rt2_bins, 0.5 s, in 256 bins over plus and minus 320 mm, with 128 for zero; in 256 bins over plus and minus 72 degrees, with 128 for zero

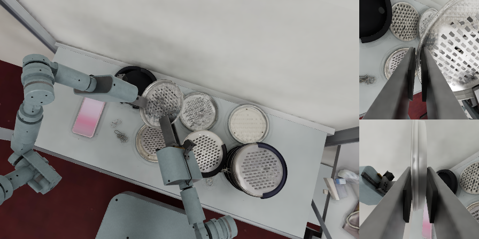R 465 28 221, 80 57 -19, 12 -46 -88, 14. L 504 125 182, 14 -56 -82, 9 -82 57, 6. Camera 357 -43 914, 18 5 -98, 31 -95 0

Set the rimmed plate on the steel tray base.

0 132 131 136 108 109 125 255 137 127 131 108 109 125 255
